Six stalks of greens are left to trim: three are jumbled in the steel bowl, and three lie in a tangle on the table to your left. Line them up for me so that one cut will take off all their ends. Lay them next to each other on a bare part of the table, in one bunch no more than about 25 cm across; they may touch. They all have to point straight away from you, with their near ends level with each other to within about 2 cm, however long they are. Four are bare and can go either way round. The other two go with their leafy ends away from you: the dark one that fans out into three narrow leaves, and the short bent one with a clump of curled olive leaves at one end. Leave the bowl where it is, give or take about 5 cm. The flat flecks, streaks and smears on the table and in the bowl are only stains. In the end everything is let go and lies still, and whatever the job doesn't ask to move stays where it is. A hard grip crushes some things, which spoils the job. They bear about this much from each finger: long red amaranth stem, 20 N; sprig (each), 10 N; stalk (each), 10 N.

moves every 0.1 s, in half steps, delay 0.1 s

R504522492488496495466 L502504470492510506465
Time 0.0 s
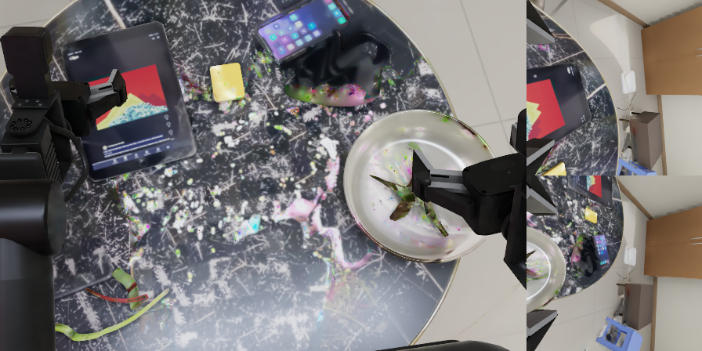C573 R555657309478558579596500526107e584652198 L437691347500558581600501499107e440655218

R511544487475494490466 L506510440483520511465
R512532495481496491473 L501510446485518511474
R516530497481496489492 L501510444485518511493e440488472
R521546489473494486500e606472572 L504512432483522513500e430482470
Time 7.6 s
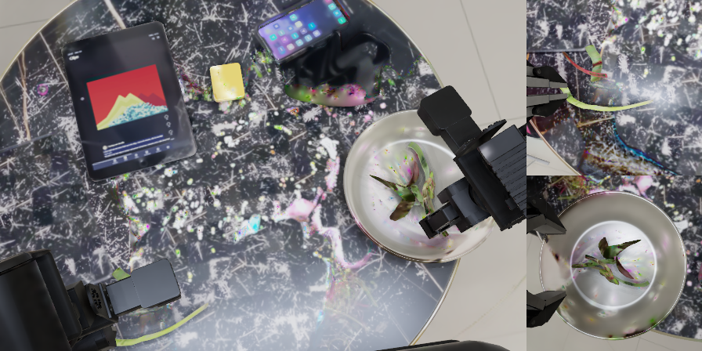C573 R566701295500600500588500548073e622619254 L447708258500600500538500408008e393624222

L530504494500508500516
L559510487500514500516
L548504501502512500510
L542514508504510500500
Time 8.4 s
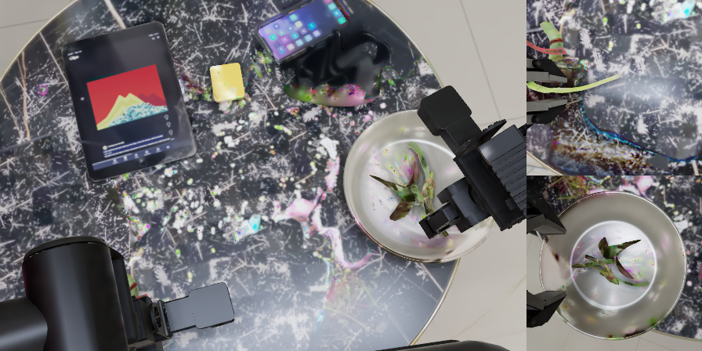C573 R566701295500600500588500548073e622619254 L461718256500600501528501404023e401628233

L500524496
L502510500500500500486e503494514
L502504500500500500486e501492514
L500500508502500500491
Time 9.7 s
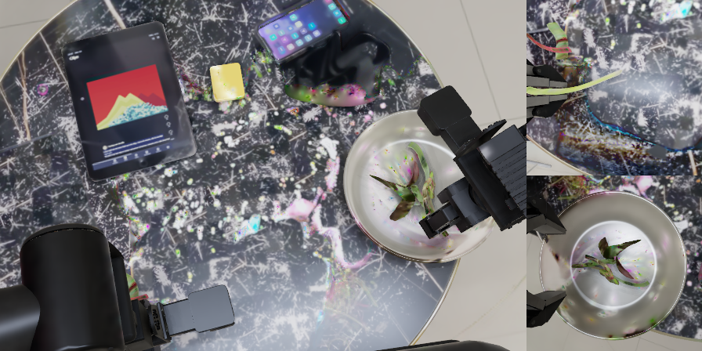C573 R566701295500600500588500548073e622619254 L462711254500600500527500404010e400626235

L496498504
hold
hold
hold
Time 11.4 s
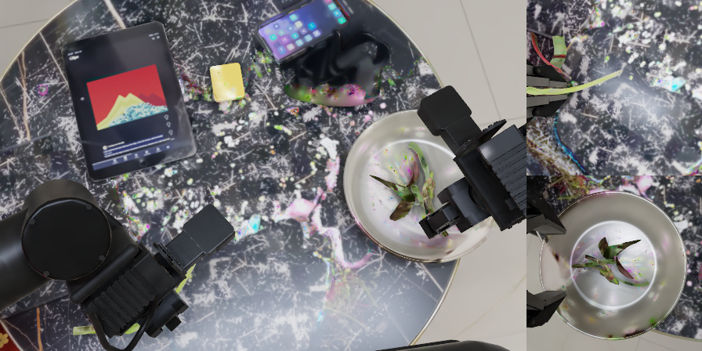C573 R566701295500600500588500548073e622619254 L467710267500600500571500429010e405629238

L516502535500464500500
L518502537500462500500
L518502533500462500500e510502509
L518504531500462500500
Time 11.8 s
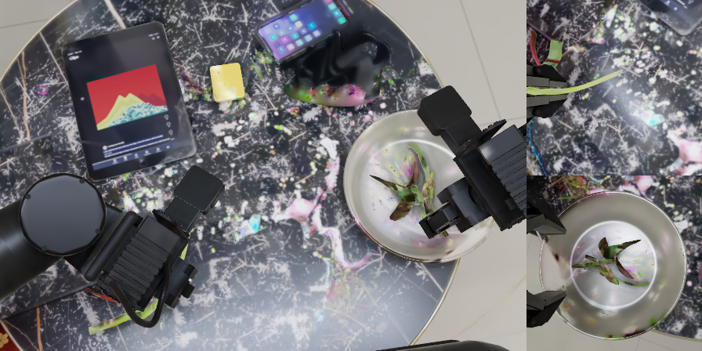C573 R566701295500600500588500548073e622619254 L470710275500600500587500451010e407630240

L516502535500464500500
L518502535500464498500
L520504533500462498500
L520506531500462500500
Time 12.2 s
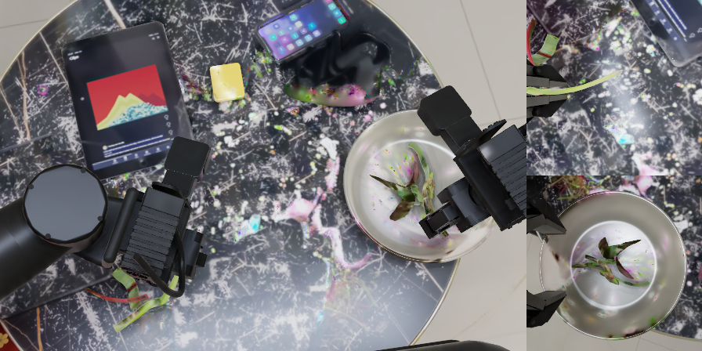C573 R566701295500600500588500548073e622619254 L473710283500600500598500481010e409632240

L520506529500462500500
L520506529500464498500e512504509
L520506529500464498500e511502511
L516506531500464500500
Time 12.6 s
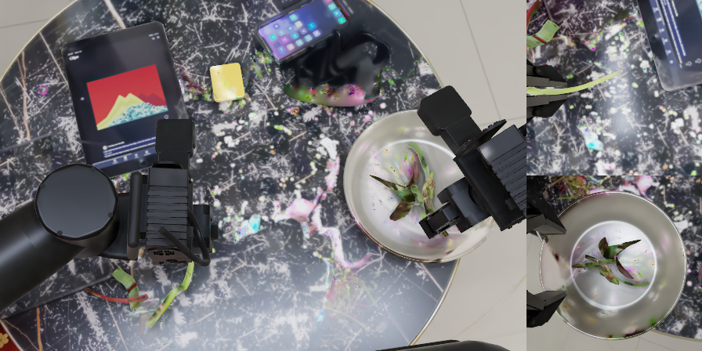C573 R566701295500600500588500548073e622619254 L475712288500600500600500505010e412634240

L516508527500462500500
L515520517500476500500
L512528507500492498500
L508526504e507494514
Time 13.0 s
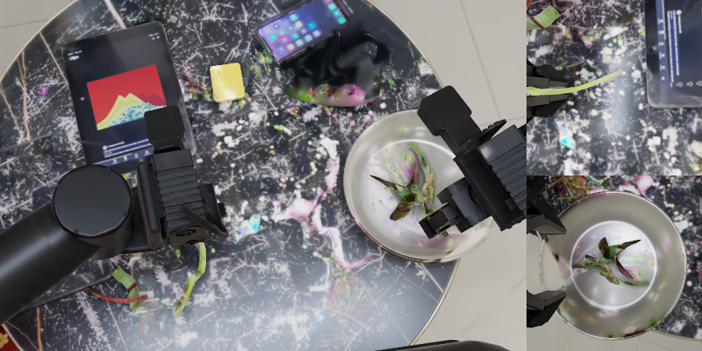C573 R566701295500600500588500548073e622619254 L477714293500600500597500526010e415636241

L506520504500498500500e505490516
L504512508
L504508508500498500500
L504510504
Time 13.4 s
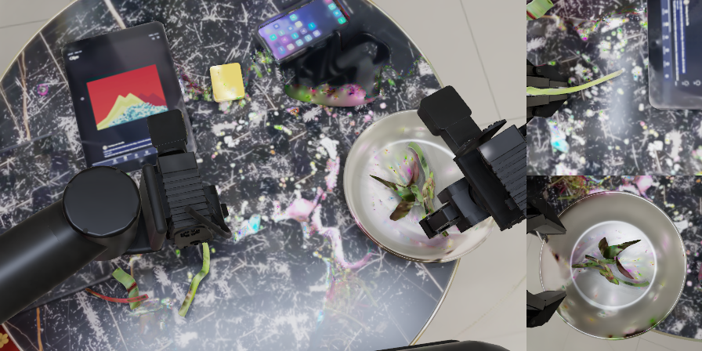C573 R566701295500600500588500548073e622619254 L478719294500600499596500527010e416635243

L504512504
L504512502
L504510500e501492510
L504504500502500500507e499492510
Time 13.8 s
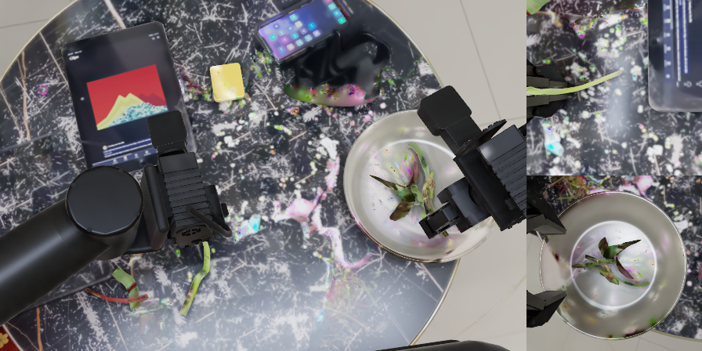C573 R566701295500600500588500548073e622619254 L479721294500600499596500528010e417636243

L500498504502500502507
L500498504502500500505
hold
hold
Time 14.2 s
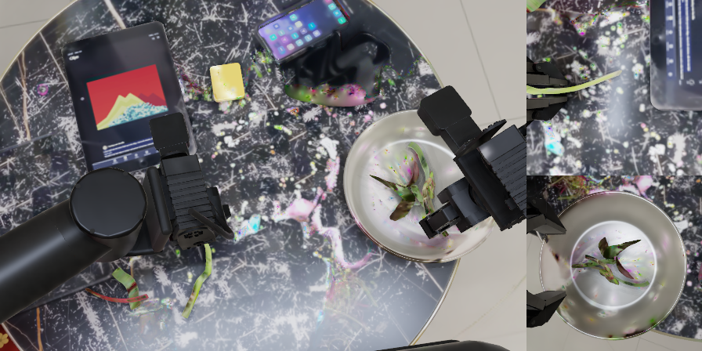C573 R566701295500600500588500548073e622619254 L478721294500600500596500528016e417635244

hold
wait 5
R492504508500514500460 L500478500
R485508515500530500460 L500456500
R483514513500538500460 L496454502500516500500
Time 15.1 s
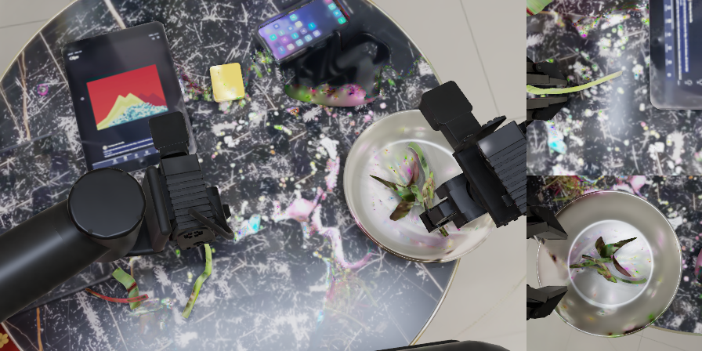C573 R565701297500600500591500542052e621619253 L479718294500600500596500528016e416634244

R483514511498538500478 L492462500500534500500
R483516509498534500490 L486466497500540500500
R483520511500534500500 L486468497500538500500
R488542505500520502500 L482474495502538500540
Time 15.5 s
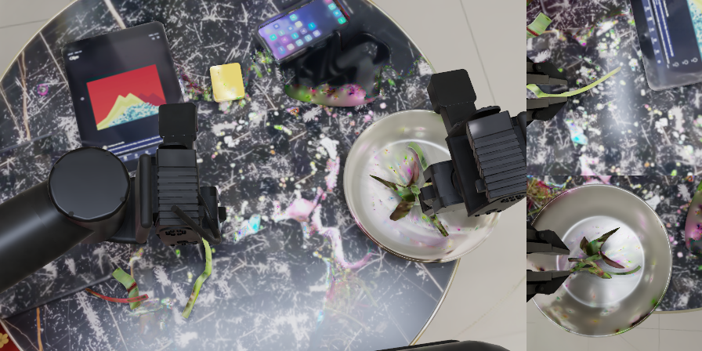C573 R561704300500600501599500513021e619623252 L477710292500600499600500501016e412628247

R494560500 L482478493502540500540e485462523
R500550496 L477482491500540502540e485462521
R498532492 L472484492502540502525
R498516496 L471490488502538500513
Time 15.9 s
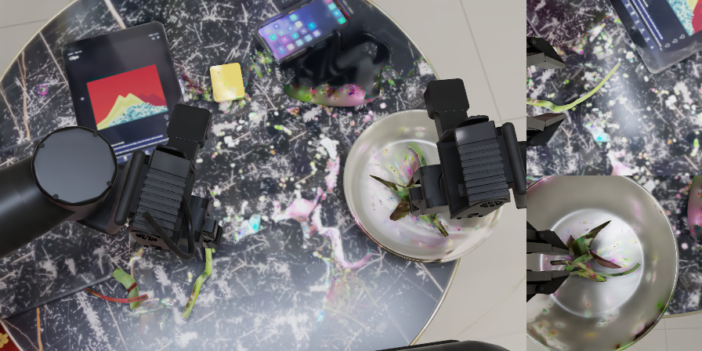C573 R561712301499600501599501510021e617626252 L474707290500600500597500476063e410623251

R498508496 L469492484500538502500
R500504496498498500488 L469494484500538502500
R500502496498498500488 L471494484500538500500
R498502498498500500492 L469496482500538500500
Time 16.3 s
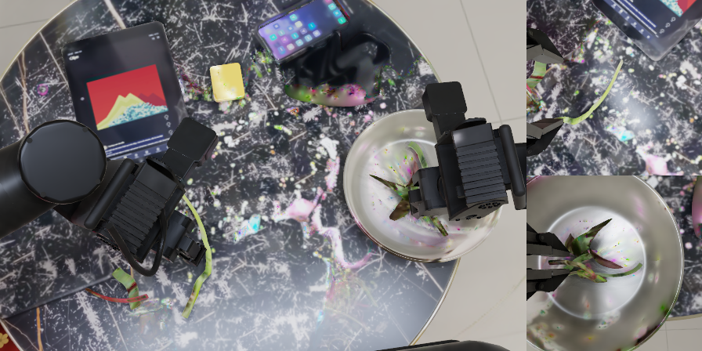C573 R561714301499600500599501511014e617627252 L468706287500600500586500449072e407619252

L469496482500540500500
L471494480500540500500
L471494480500538502500
R500494498 L471496480500538502500
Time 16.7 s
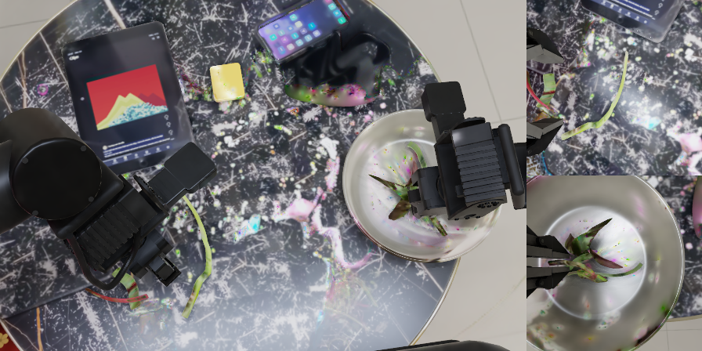C573 R561714301499600500599501511011e617627252 L461705282500600500565500424072e404615251

R500486500 L471496480500540500500e476456503
R502460502 L469496478500540500500e474446504
R502436504 L465496482502540502500
R502426508 L467496482500538502500
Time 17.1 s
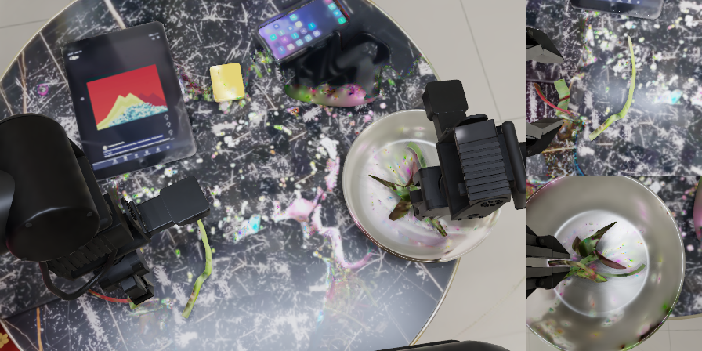C573 R560707299500600498599501511011e618625252 L455705278500600500540500408072e399607251

R502432508 L471496480500536502500
R502454508 L479496489500522502500
R502480508 L477498485500524500500
R502494506 L473500486502534500500
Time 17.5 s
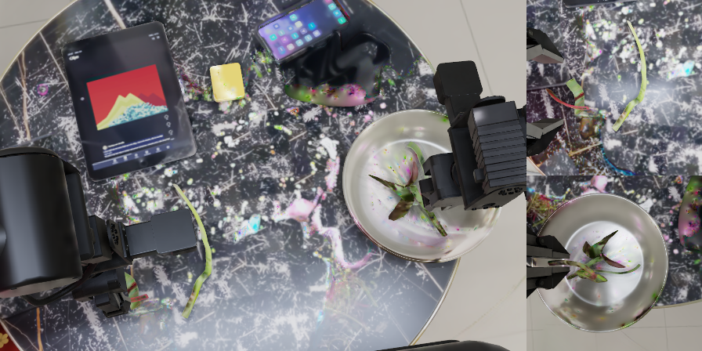C573 R560698300499600499599501511011e621621252 L451705276501600501519501402072e396600250

R502496506e508484508 L467500478500536502500
R502496504e507480510 L473498484500530502500
R502496504 L477498487500522502500
R500496502 L486498493500512500500
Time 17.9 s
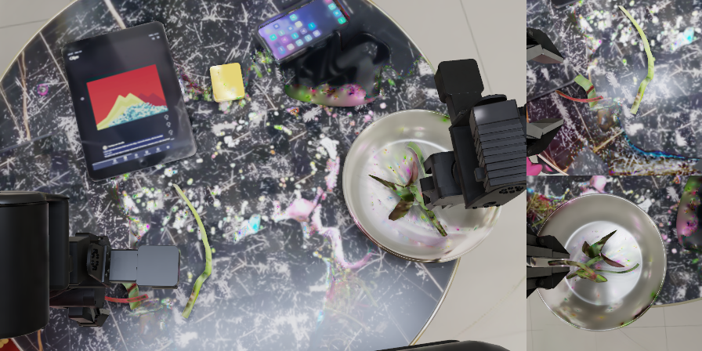C573 R561698300499600499599501511011e622620253 L446705272500600501499501400072e393594248

L488498493498510500500
L488498495500514500500
L486500493500514500500
L486500493500514502500
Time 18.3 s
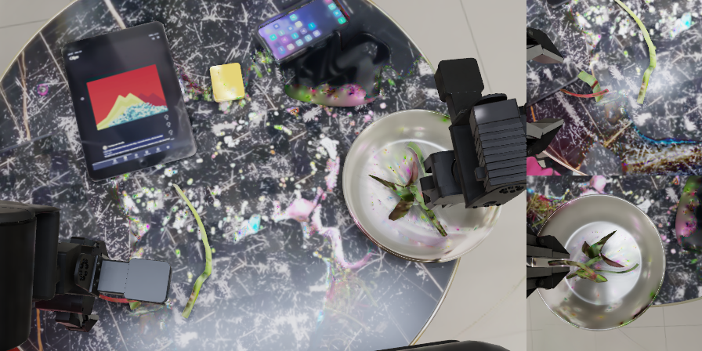C573 R561698300499600499599501511011e622619253 L444705271501600500489500401072e392591247

Re506484508 L486500493500514502500
Re506484508 L492500494500510500500
L496498498
hold
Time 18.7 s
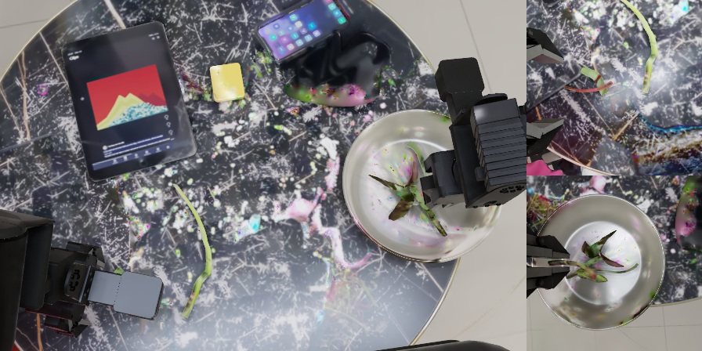C573 R561698301499600500599501511011e622618254 L442705269500600500481500402072e391589247

hold
hold
hold
hold
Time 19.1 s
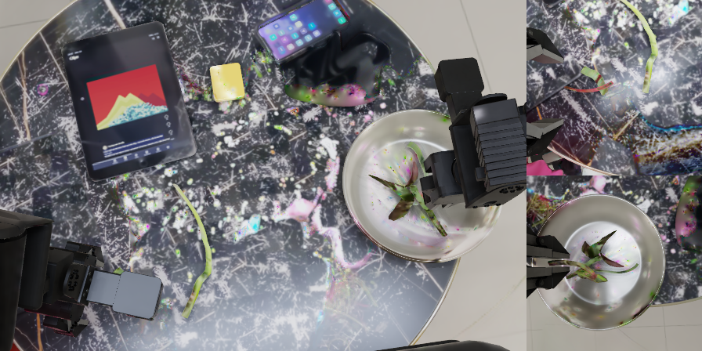C573 R561698300499600500599501511011e622617254 L442705269500600500481500402072e391588247

hold
hold
hold
R475500484502492492500
R452500469505484484500
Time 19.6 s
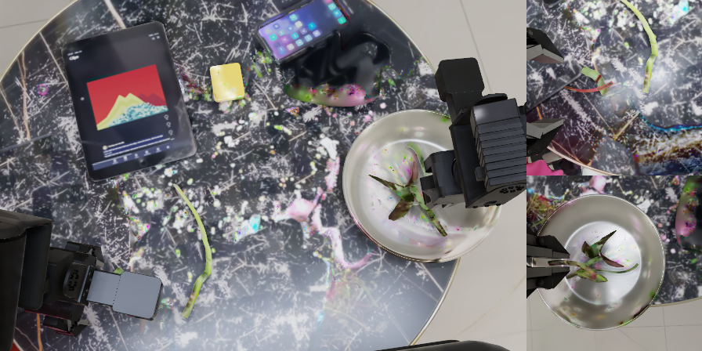C573 R560698300501600500599499511011e622618255 L442705269500600500481500402072e391588247

R434502460505480486500
R436500462505482486500
R436500460503480486500e460518532
R438500462503480488500e461496548
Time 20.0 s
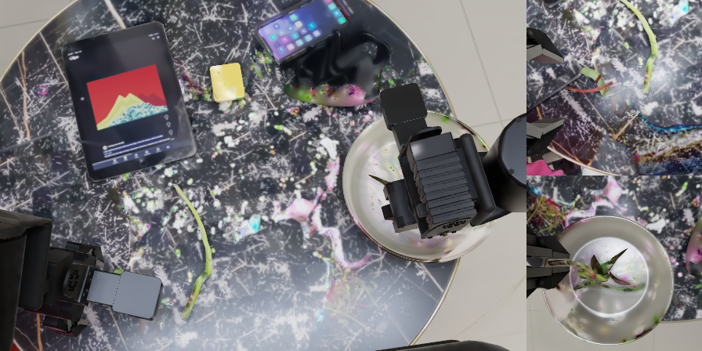C573 R549698293513599504596487523011e615623258 L442705269500600500481500402072e391588247

R442500466505480484500
R440500466505480482500
R444498469505480484500
R448504473509478483500
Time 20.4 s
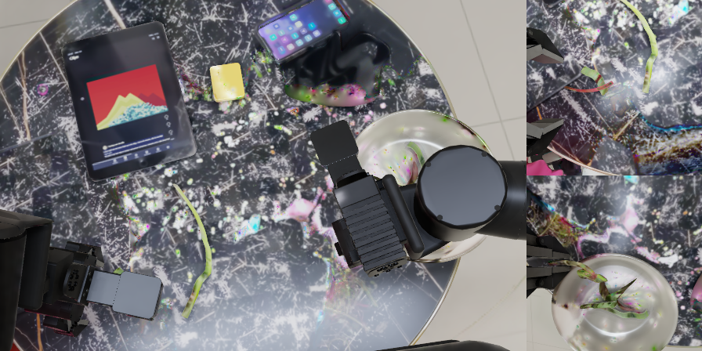C573 R537699285522597508591477534011e604620271 L442705269500600500481500402072e391588247

R446514471511478483500e395460576
R450516471509478485500
R451522475509478485500
R450530471509480485500e376486533
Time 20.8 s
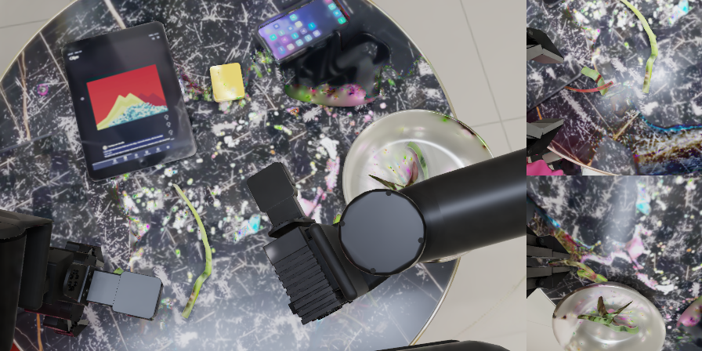C573 R526702278531594517582465544011e586614284 L442705269500600500481500402072e391588247

R450530471509480485500e376486523
R459534480511482485500
R465536484509486488500
R471536480505488490500
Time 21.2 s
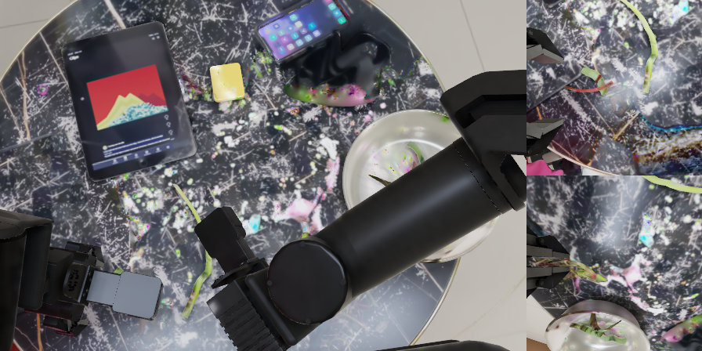C573 R516709272538588528571453552011e563613287 L442705269500600500481500402072e391588247

R481524487504492494500e448504493
R490522493
R498524502
R500524502
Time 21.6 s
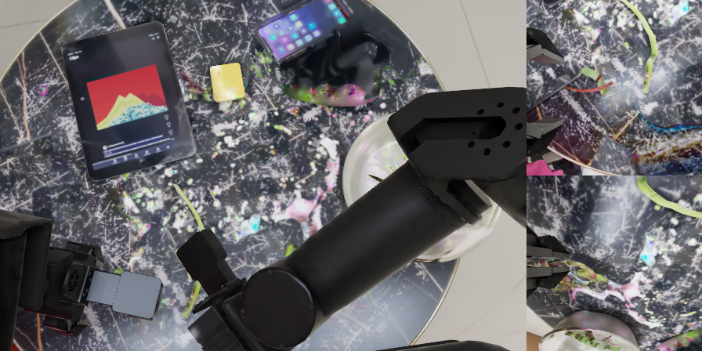C573 R514713271539587531569450553011e556615285 L442705269500600500481500402072e391588247

R498520498
R496516498
R498514498
R498514498
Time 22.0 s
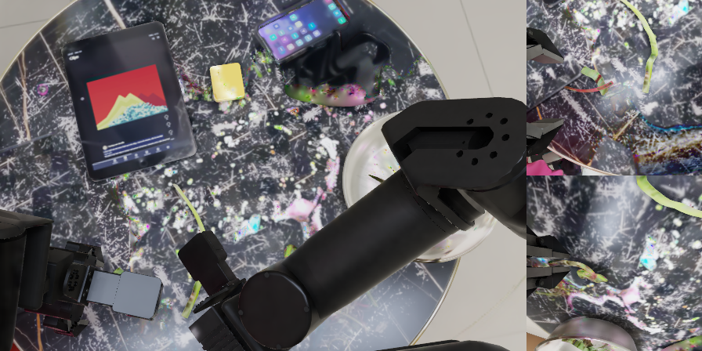C573 R514717271539587531569450553011e554617284 L442705269500600500481500402072e391588247

R498514498
R498514498
R500510500
R500504500500500500507
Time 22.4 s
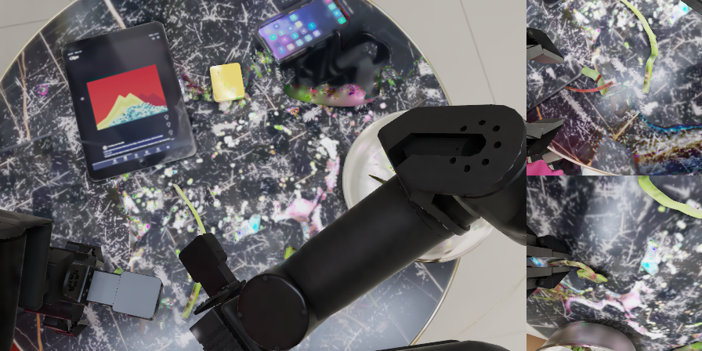C573 R514720271539587531569450553011e554618283 L442705269500600500481500402072e391588247

R498502500500500500507
R498502500500500500505
hold
hold
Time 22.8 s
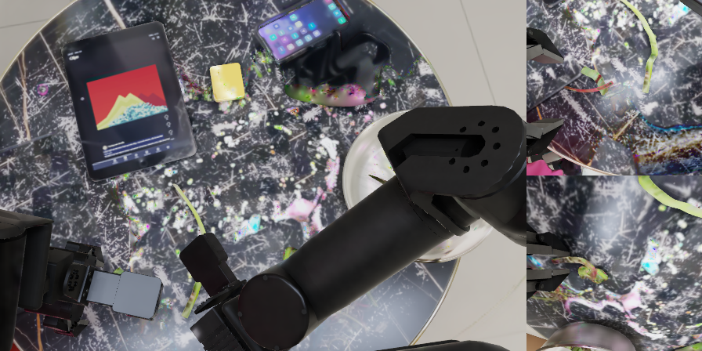C573 R514720271539587531569450553017e554618283 L442705269500600500481500402072e391589247

hold
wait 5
R498494498491500512500 L514526497500500500460
R498490498483500521500 L528554494500500500460
R504488506487500515500 L527548490498502500462
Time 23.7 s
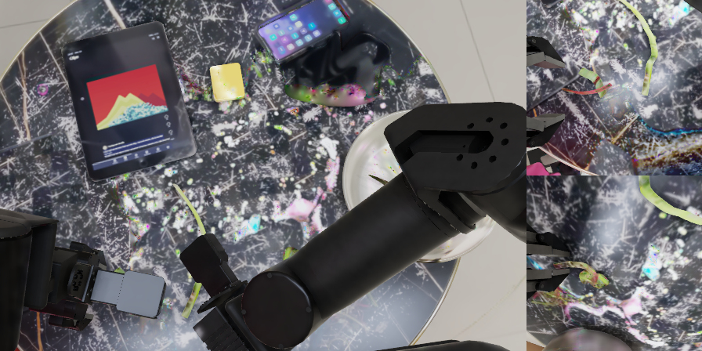C573 R513720269534590526571457556017e556618284 L443708270500600501481501402050e392591248

R504488506487500517500 L515552489498502500481
R500486500482500525500 L506562496500500500492
R504484506480502527500 L502552492
R502482506478502527500e578486503 L502534494
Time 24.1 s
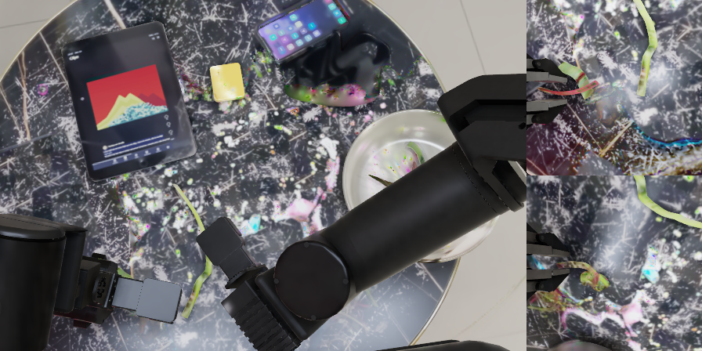C573 R513717269516598512577480561017e569613287 L445719269500600501481501402023e397598252

R504480506480502527500e578488499 L504516498
R502480502480502527500 L504506500
R516460507489502515540 L504502500500500500486
R529440520498504504540 L504502500500500500486
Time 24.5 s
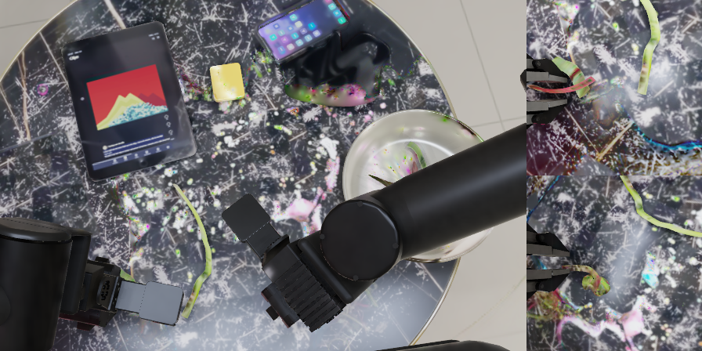C573 R513714269500600500579500562023e581609287 L445721269500600500481500402020e398600252

R527436518500504500540 L502502500500500500491
R540458526502504500525
R558478532502504500513e565480484
R566488532e565486478
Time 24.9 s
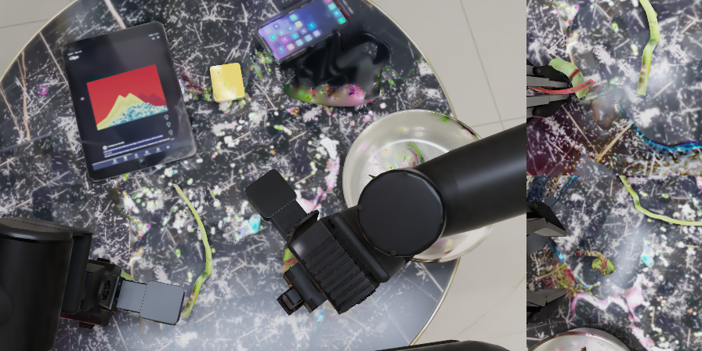C573 R520704273499600500580501560069e590602287 L446721269500600500481500402010e398601252

R562490530500504500500
R562492532500504500500
R566494534
R568496532500504500500 L502492500
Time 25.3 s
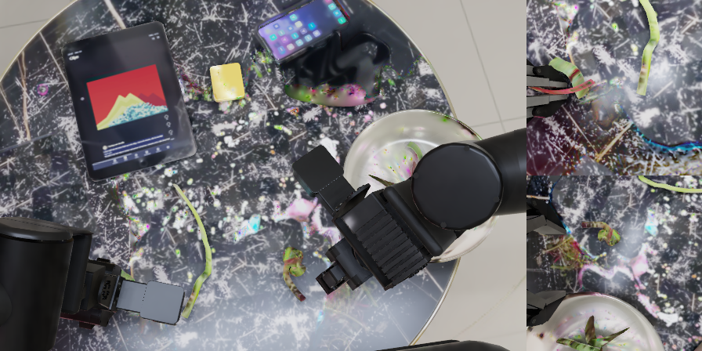C573 R533703279499600500581501559071e602598283 L446721269500600500481500402010e398600252

R570496534500506500500 L502484500
R568498534502506498500 L500480500
R568498534e544494469 L496464502
R568500534500504498500e542496468 L496450502
